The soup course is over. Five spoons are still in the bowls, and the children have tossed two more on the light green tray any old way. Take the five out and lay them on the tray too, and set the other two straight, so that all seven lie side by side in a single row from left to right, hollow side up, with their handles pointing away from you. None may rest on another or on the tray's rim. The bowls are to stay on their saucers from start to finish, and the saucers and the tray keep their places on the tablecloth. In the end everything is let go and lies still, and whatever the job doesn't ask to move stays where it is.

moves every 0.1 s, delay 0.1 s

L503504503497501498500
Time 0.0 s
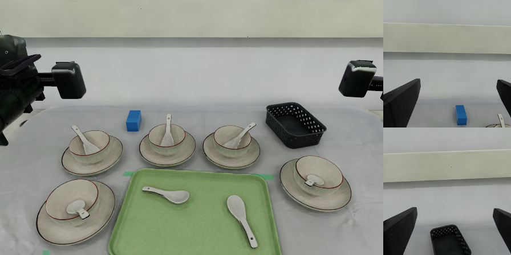C537 R585549373505500600600508495083 L424551375504503600600502496083

L505509507494502496500
L511520514488504490460
L517529519482506486460
L523540520475507481460
L526546520471506478479
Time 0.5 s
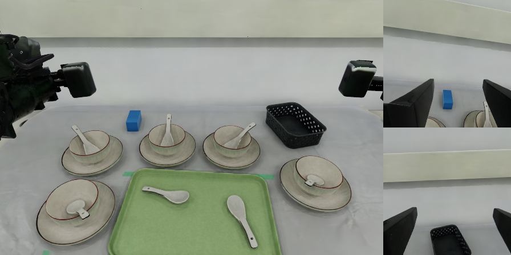C537 R585549373505500600600508495083 L432565383516529594597477491037

L527550516468503477491
L527550512467501478500
L526549505467499479500
L526549501466497480500
L525547496465495482500
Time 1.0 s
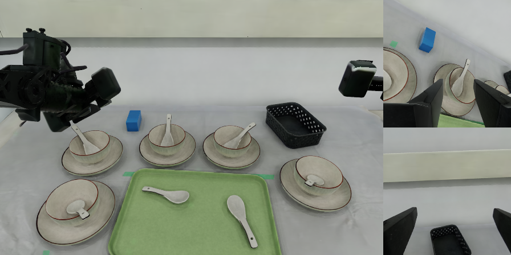C537 R585549373505500600600508495083 L445590386533567566581443517033

L524545493465493483500
L523543488465491485500
L523541485464490487500
L522537481464488489500
L520535480464487491500
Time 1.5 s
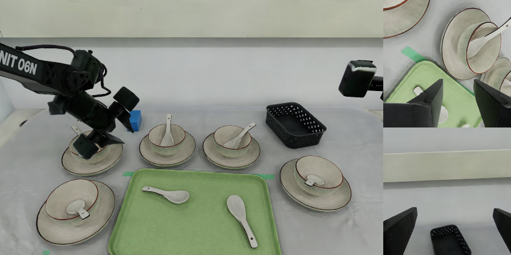C537 R585549373505500600600508495083 L455609380543586528562449560033

L518532478464486493500
L517529476464485495500
L515523477468487497500
L512519480472488499500
L508512487481492500500
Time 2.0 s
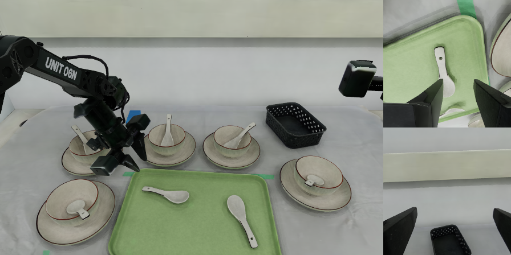C537 R585549373505500600600508495083 L463622369548587489541489591033

L505507492488495500500
L502503496495497500500
L500501498
hold
hold
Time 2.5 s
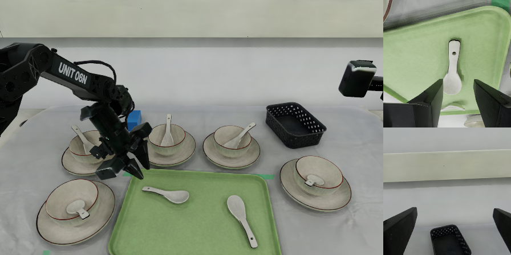C537 R585549373505500600600508495083 L465624366549585483535499594033

hold
L503506498501501503500
L506511497502501506500
L511520495504500510500
L514527493505500512500
L512527494503500509500
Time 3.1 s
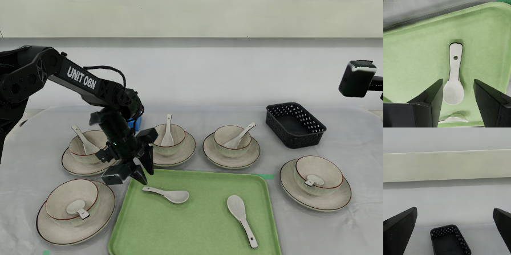C537 R585549373505500600600508495083 L468631365538591486536499593033

L509523496501500505500
L505515498
L503509498
L501504499500500500467
L501502500500500500467
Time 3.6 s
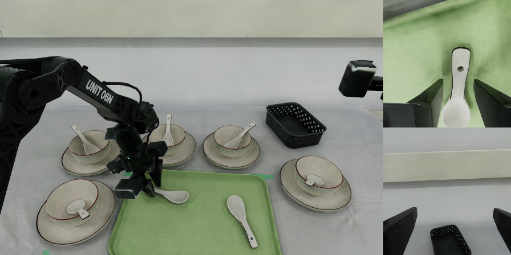C537 R585549373505500600600508495083 L471638363534593487537499593018

L500501500500500500479
L500500500500500500486
L500500500500500500486
L500501500500500500486
L500496500
L500491500
L499486497501504500490
L498482496502508501490
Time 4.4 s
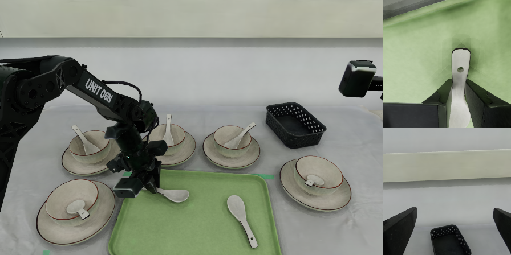C537 R585549373505500600600508495083 L471635363534593487538499593014

L495484492503516502490
L494487488504523503490
L492494484505531504490
L490499482505536504490
L489501481503538504490
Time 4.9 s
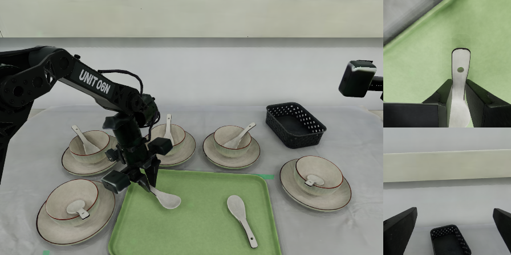C537 R585549373505500600600508495083 L467631356521596480578496563014

L488501481502539504490
L488500481501539503490
L488499482500538502490
L489499484499533502490
L490499488499529501490
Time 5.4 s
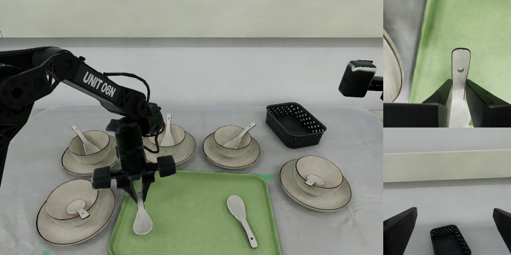C537 R585549373505500600600508495083 L462630347503596473600498504014

L493499491499519501490
L496499495499512501490
L498499498500505500490
hold
hold
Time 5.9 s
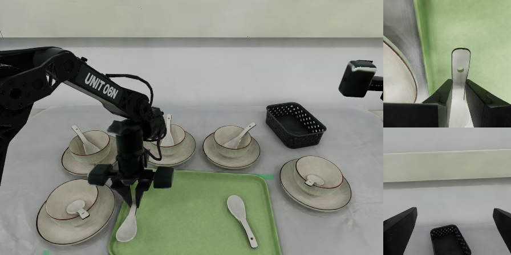C537 R585549373505500600600508495083 L461630345498596472599498489014

hold
hold
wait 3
L500504500499500501507
L500508500498500501500
L500514501498500500500
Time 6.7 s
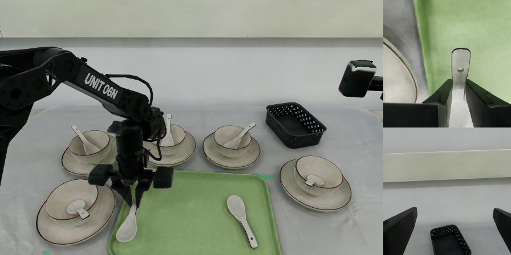C537 R585549373505500600600508495083 L461632345498595470599499489015

L500518501498500500500
L500515501499500500517
L500510501499500500517
L500504501500500500512
hold
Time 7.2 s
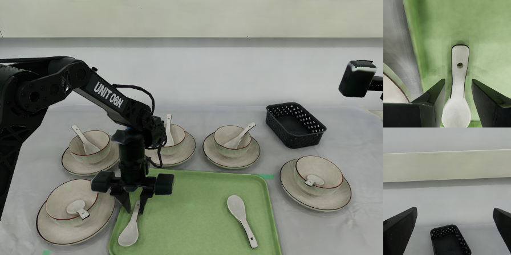C537 R585549373505500600600508495083 L460637346498595469599499489030

hold
hold
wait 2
L500497500
L500492501
L503486502500503500500
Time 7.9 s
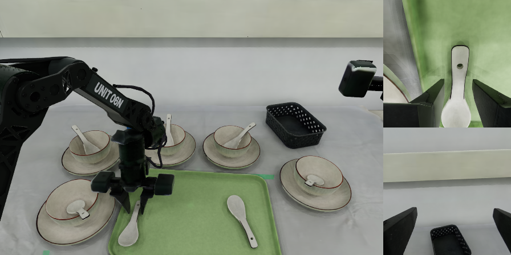C537 R585549373505500600600508495083 L461635346498595469599499489030

L505482503501506499500
L511482505502516498500
L516485506503523497500
L525491506504532496500
L529497505505537496500
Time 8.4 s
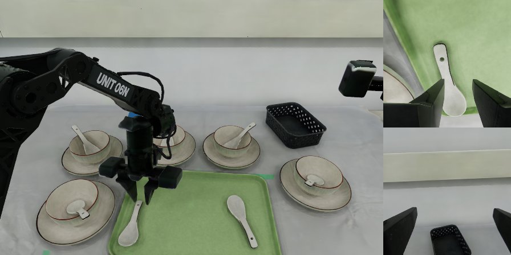C537 R585549373505500600600508495083 L467629348494596474592495460030

L532499503505540497500
L532499502504540497500
L534499501503541497500
L535499499503541498500
L535498497504540499500
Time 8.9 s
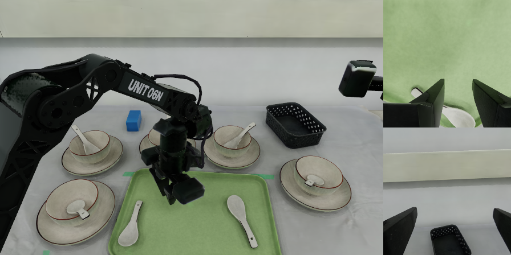C537 R585549373505500600600508495083 L486628349486598490536496407030

L535497496504540499500
L536497494504540499500
L537498492503541500500
L537497489503541501500
L537497488504541502500
